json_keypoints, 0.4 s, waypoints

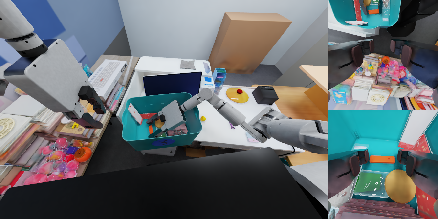R 401 47 31, -4 75 -66, 100 6 0, 101. L 331 233 345, 0 0 -100, -100 4 0, 60. Base. Head -9 54. Camera 62 -10 741, 57 -8 -81, -14 -99 0
{"right": {"points": [406.4, -42.9, 110.9, 340.8, 43.3, 31.5, 461.3, 50.1, 31.0]}, "left": {"points": [330.6, 232.1, 464.7, 290.9, 234.2, 344.6, 371.2, 230.9, 344.8]}, "base": [0.0, 0.0, 0.000], "head": [-0.150, 0.949]}

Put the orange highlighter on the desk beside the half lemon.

{"right": {"points": [408.0, -43.4, 103.9, 339.7, 42.0, 25.9, 460.4, 49.8, 22.6]}, "left": {"points": [330.9, 232.0, 464.5, 291.3, 234.1, 344.5, 370.9, 230.9, 344.6]}, "head": [-0.149, 0.948]}
